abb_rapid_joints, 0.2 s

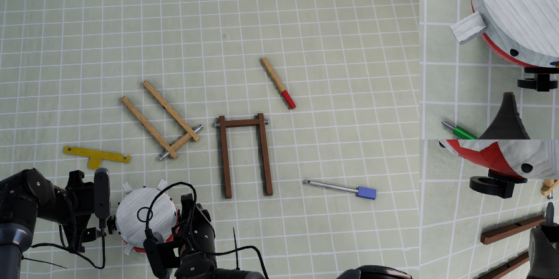R joints 78 106 -74 -52 60 3, 233 58 115, 68 1 -73, 71 21 67, 11. L joints 5 79 -49 -22 64 102, 233 239 104, 3 -34 -94, -100 -5 -1, 55. Camera -5 42 1074, 37 -2 -93, -4 -100 0
T_ROB_R: MoveAbsJ [77.8,106.3,-74.5,-52.4,59.5,2.8], vmax, fine, tool0;
T_ROB_R: g_MoveTo 10.9;
T_ROB_L: MoveAbsJ [5.3,79.3,-48.8,-22.4,64.3,102.3], vmax, fine, tool0;
T_ROB_L: g_MoveTo 54.7;

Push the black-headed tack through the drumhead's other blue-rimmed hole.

T_ROB_R: MoveAbsJ [78.1,107.0,-74.5,-53.5,59.6,2.9], vmax, fine, tool0;
T_ROB_R: g_MoveTo 0.0;
T_ROB_L: MoveAbsJ [5.3,79.3,-48.8,-22.3,64.4,102.4], vmax, fine, tool0;
T_ROB_L: g_MoveTo 55.7;
